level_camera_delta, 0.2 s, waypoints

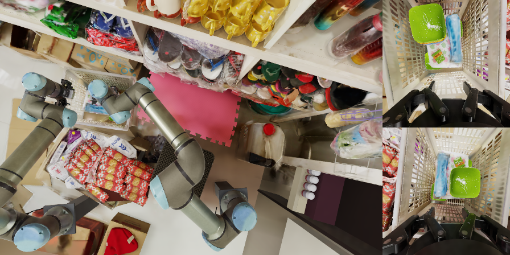R -363 1169 210, -7 100 0, 3 0 100, 75. L -616 1169 242, -4 100 1, -22 0 -98, 76. Camera 1629, 4 100 7, 100 -4 0

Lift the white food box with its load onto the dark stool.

R504561508500497499499 L503559501500499500499
